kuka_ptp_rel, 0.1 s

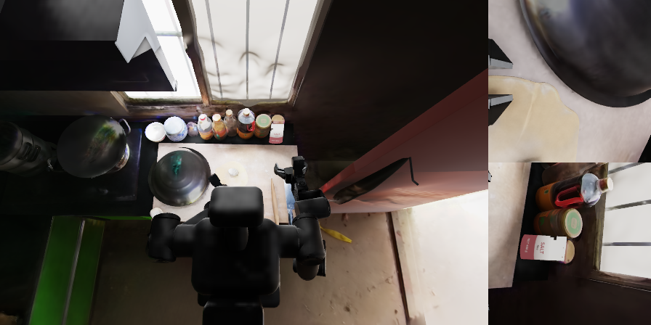R joints 23 -9 -10 -161 -21 82 -2, 359 -227 260, 80 12 -58, 14 -99 0, 107. L joints 7 22 -53 -109 65 -5 89, 273 111 29, 41 32 -85, 61 -79 0, 27. Camera -3 -21 1403, 30 0 -95, 1 -100 0

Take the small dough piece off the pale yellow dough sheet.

L: PTP_REL {A1 -0.50, A2 1.72, A3 -0.18, A4 -1.95, A5 1.76, A6 3.00, A7 -0.58}
L: GRIP(27.6)
